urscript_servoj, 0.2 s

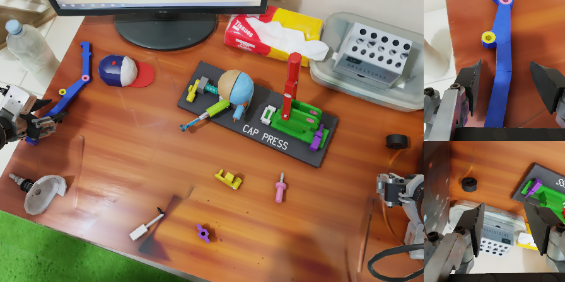R joints 88 45 -125 122 -36 29 -34, 461 -224 227, 41 2 -91, -30 95 -11, 38. L joints 94 -13 -33 -103 -69 16 -1, 453 440 24, 66 -13 -74, -24 -97 -5, 49. Camera 240 4 842, 29 10 -95, 32 -95 0
servoj([1.5357, 0.7859, -2.1733, 2.1346, -0.6273, 0.4995, -0.5902]) # right
rq_move(149) # right
servoj([1.6476, -0.2188, -0.5762, -1.7904, -1.2030, 0.2871, -0.0210]) # left
rq_move(119) # left

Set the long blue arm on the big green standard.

rq_move(146) # right
servoj([1.5690, -0.2315, -0.5064, -1.7748, -1.1897, 0.2926, -0.0221]) # left
rq_move(117) # left
